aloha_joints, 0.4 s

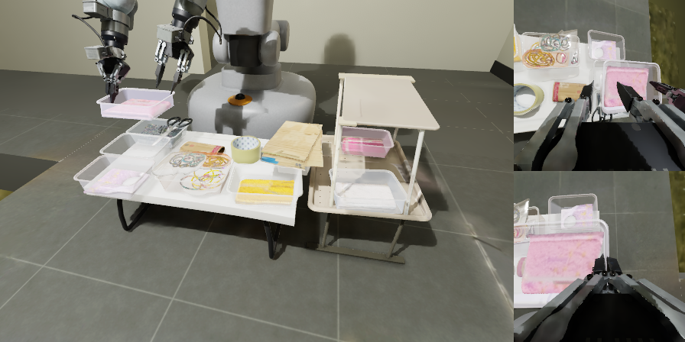R joints 12 14 -69 122 116 -19 50, 444 -288 158, 50 0 -86, -2 -100 -1, 3. L joints 151 73 -104 -112 -145 -18 -65, 433 -107 211, 47 -25 -85, -4 -96 26, 40. Camera 1086 309 450, -79 -20 -58, -24 97 -1
[2.636, 1.266, -1.809, -1.956, -2.532, -0.322, -1.134, 0.43, 0.218, 0.250, -1.209, 2.131, 2.016, -0.328, 0.874, 0.03]

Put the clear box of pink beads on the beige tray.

[2.637, 1.280, -1.795, -1.992, -2.512, -0.360, -1.158, 0.43, 0.218, 0.250, -1.209, 2.131, 2.016, -0.328, 0.874, 0.00]
